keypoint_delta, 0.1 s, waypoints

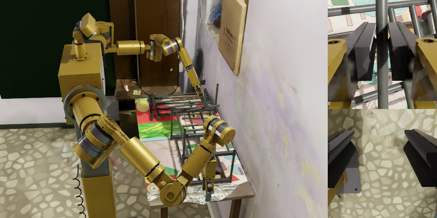R 180 1160 1062, 2 100 2, 11 2 -99, 48. L 233 1117 1667, 41 85 -33, -9 -32 -94, 11. Camera 1426, 0 56 83, 100 0 0

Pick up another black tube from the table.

R500500500499500504500500495 L496466429510467464511474450
